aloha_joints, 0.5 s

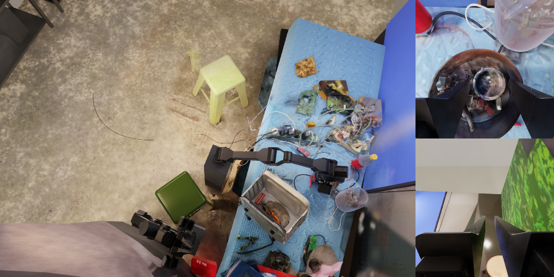R joints 0 4 51 -1 0 0, 46 -229 520, 69 0 72, 0 -100 0, 14. L joints 11 145 130 -46 3 8, 595 335 51, 49 3 -87, 5 -100 -1, 59. Camera 72 -128 1578, -11 27 -96, 92 38 0
[0.192, 2.524, 2.272, -0.808, 0.059, 0.133, 0.68, 0.002, 0.065, 0.886, -0.012, 0.007, 0.004, 0.16]

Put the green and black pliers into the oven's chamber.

[0.186, 2.228, 2.136, -0.991, 0.103, 0.065, 0.69, 0.003, 0.065, 0.886, -0.011, 0.007, 0.004, 0.17]
